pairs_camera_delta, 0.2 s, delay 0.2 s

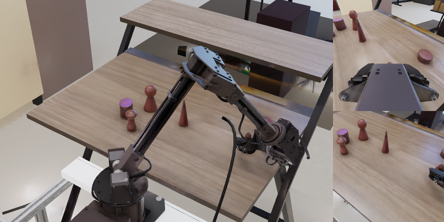R 191 66 1007, -37 -13 92, 91 -23 34, 49. Camera 680, 0 -81 -59

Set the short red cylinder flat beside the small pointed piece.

position x=-14 y=-51 z=+14 rotation rx=-14.9 ry=+4.4 rz=-7.2 grip=+1
